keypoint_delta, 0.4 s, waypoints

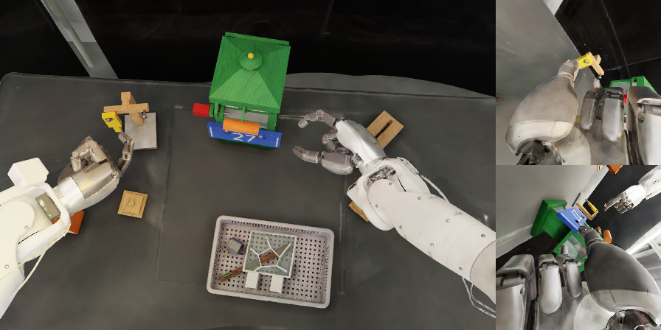R 108 844 324, -85 49 20, -25 -3 -97, 43, tips -52 -67 200, -49 -121 200, -25 -77 96, -5 -80 91, 13 -87 82. L -272 795 307, -6 25 97, 99 -11 9, 51, tips -51 66 198, -49 127 198, -25 77 98, -4 79 93, 14 85 83. Camera 950, 0 95 30, 100 0 0

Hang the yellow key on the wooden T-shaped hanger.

R508476500504500516496500484t497507501i497491501r500500500 L498477494508497501492499499t499497500i499504500m500500500r500500500
